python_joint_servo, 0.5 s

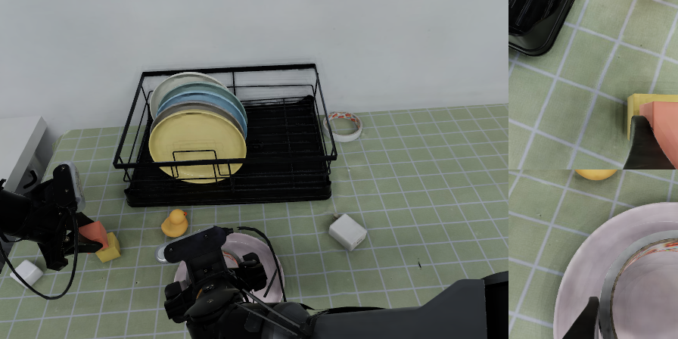R joints 70 123 -78 -59 39 93, 276 106 56, 61 20 -77, 35 -94 4, 91. L joints 22 107 -58 -42 50 115, 348 323 65, 22 -43 -88, -92 -39 -3, 32. Camera 25 23 599, 66 3 -75, 0 -100 -4
right.servo_j([1.229, 2.148, -1.361, -1.030, 0.688, 1.617])
right.gripper.move(0.091)
left.servo_j([0.381, 1.860, -1.019, -0.727, 0.881, 2.007])
left.gripper.move(0.032)

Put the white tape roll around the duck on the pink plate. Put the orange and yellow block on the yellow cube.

right.servo_j([1.254, 2.074, -1.167, -1.179, 0.638, 1.842])
right.gripper.move(0.050)
left.servo_j([0.388, 1.847, -1.013, -0.729, 0.879, 2.010])
left.gripper.move(0.000)
